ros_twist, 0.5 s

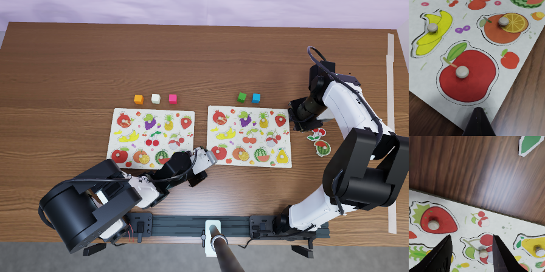R 325 -307 63, -4 1 -100, -96 -29 3, 32. L 204 -21 18, 42 -70 -58, -86 -51 0, 0. Camera 60 0 795, 29 -1 -96, 1 -100 1

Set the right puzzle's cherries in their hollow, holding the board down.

right_twist: {linear: {x: -0.029, y: -0.172, z: -0.032}, angular: {x: 0.00, y: 0.00, z: -0.79}}
right_gripper: {position: 0.032}
left_twist: {linear: {x: 0.000, y: 0.000, z: 0.000}, angular: {x: 0.00, y: 0.00, z: 0.00}}
left_gripper: {position: 0.000}
